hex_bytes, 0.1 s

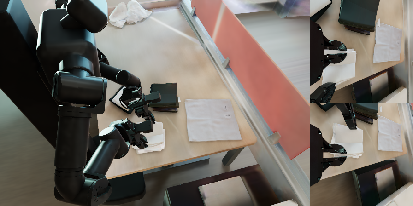R -47 1033 483, 42 90 8, 5 6 -100, 11. L -9 1034 625, 43 90 -5, 4 -7 -100, 10. Camera 1122, 0 81 59, 100 0 0

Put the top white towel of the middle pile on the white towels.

7E18028628088067FBFFF7E17EC859800800800FFF
